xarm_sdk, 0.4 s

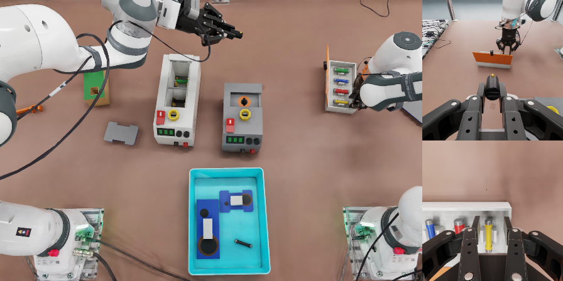R 449 -482 51, -1 -1 -100, -99 15 1, 34. L 545 -22 325, -1 -89 -45, -100 1 0, 20. Camera -38 27 1054, 32 1 -95, -1 -100 -1
right.set_servo_cartesian([449.1, -481.9, 51.1, 179.6, -0.9, -98.6])
right.set_gripper_position(329)
left.set_servo_cartesian([544.8, -21.9, 325.0, 179.7, -63.4, -90.5])
left.set_gripper_position(191)

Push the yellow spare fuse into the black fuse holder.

right.set_servo_cartesian([455.8, -480.2, 28.9, 179.8, 0.1, -98.8])
right.set_gripper_position(333)
left.set_servo_cartesian([544.7, -22.0, 324.9, 179.6, -63.4, -90.4])
left.set_gripper_position(3)
